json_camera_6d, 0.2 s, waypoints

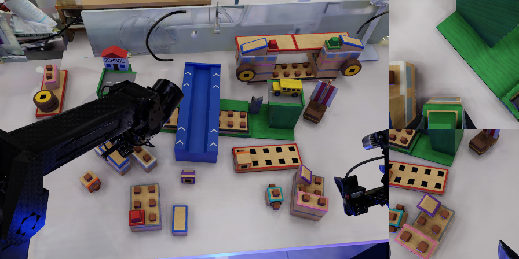R 301 81 593, -20 -16 97, 96 -22 16, 85. L -155 22 782, -38 18 91, 71 -58 41, 31. Camera 710, 1 -56 -83
{"right": {"position": [0.301, 0.081, 0.593], "rotation": [-0.183, -0.963, -0.197, 0.964, -0.215, 0.159], "gripper": 0.085}, "left": {"position": [-0.155, 0.022, 0.782], "rotation": [-0.599, -0.796, -0.090, 0.707, -0.578, 0.407], "gripper": 0.031}}

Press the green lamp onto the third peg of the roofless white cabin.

{"right": {"position": [0.301, 0.081, 0.593], "rotation": [-0.182, -0.963, -0.196, 0.964, -0.215, 0.159], "gripper": 0.087}, "left": {"position": [-0.155, 0.022, 0.782], "rotation": [-0.599, -0.796, -0.090, 0.707, -0.578, 0.408], "gripper": 0.044}}
